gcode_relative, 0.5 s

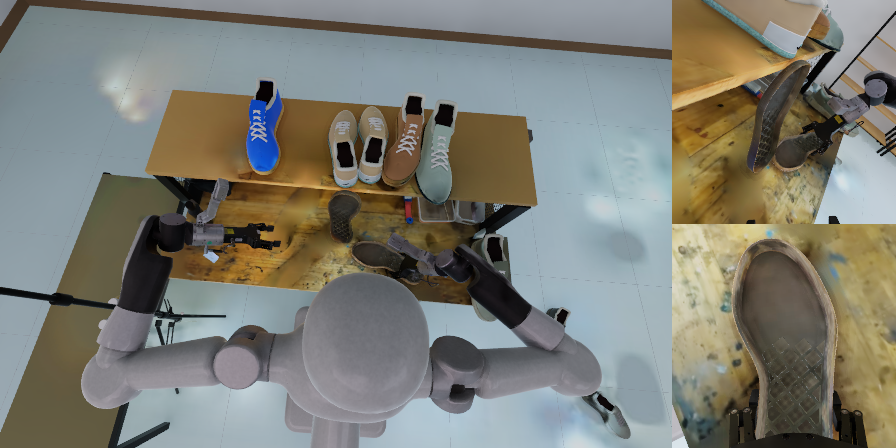R 305 -159 19, 19 42 -89, 90 -43 -1, 65. L 309 239 206, 20 -87 -45, -73 -44 53, 69. Camera 50 46 1067, 34 2 -94, 9 -100 2

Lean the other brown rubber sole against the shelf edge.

T1 G91 G1 X-11.5 Y-5.1 Z21.0 A0.0 B0.2 C0.0 S24.2
T2 G91 G1 X-5.1 Y1.3 Z-16.4 A-3.8 B-2.4 C2.2 S49.8
